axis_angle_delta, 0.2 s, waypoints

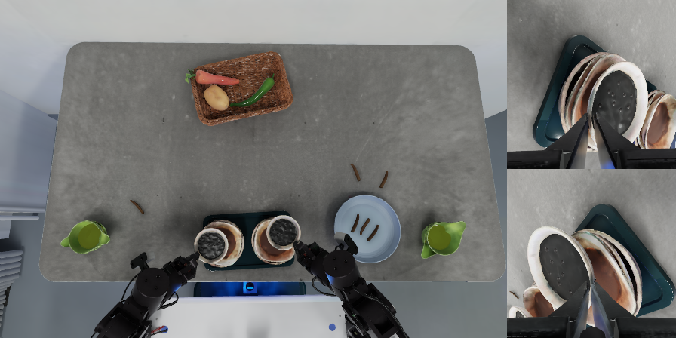R 233 -127 110, 43 46 -78, -54 -56 -63, 3. L 209 136 106, 46 -45 -77, 38 -68 62, 5. Camera 303 -6 853, 18 -1 -98, -1 -100 1

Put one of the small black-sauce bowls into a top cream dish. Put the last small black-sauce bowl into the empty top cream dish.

right position: -2.5 1.9 -1.7; rotation: 0.13 0.07 -0.99 1.6; gripper: 0.0
left position: 0.1 -2.4 -1.6; rotation: -0.38 -0.36 0.85 2.4; gripper: 0.0
